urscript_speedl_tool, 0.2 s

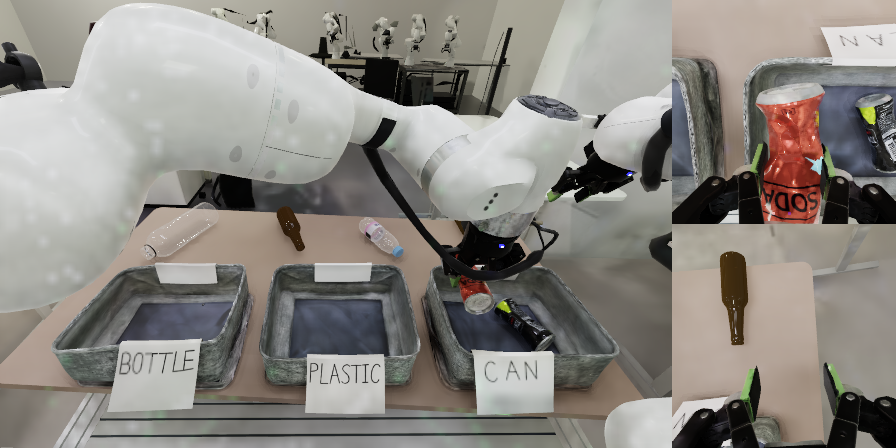R 543 329 608, 0 87 50, 100 0 0, 61. L 270 413 416, 8 98 19, 100 -8 -2, 48. Camera 560, 2 57 82, 100 -3 0

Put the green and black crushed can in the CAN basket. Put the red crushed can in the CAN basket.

speedl(in_tool([0.000, 0.000, 0.000, 0.00, 0.00, 0.00]), a=5) # right
rq_move(79) # right
speedl(in_tool([-0.126, 0.140, 0.177, 0.01, 0.00, -0.01]), a=5) # left
rq_move(230) # left
